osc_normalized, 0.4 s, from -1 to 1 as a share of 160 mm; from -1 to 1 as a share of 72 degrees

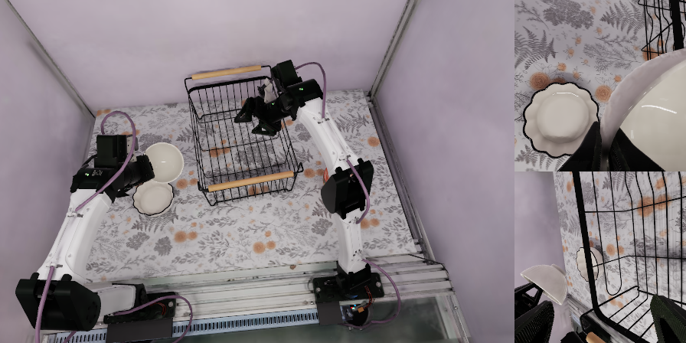R 439 -47 265, 15 73 -66, -4 -67 -74, 70. L 345 253 220, 58 -12 -80, 12 -97 23, 6. Camera -128 -38 1000, 48 -3 -87, -9 -100 -2

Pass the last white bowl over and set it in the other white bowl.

[0.192, -0.426, -0.208, -0.331, -0.202, -0.019, -0.50, -0.053, 0.337, -0.373, -0.072, 0.235, 0.118, 1.00]
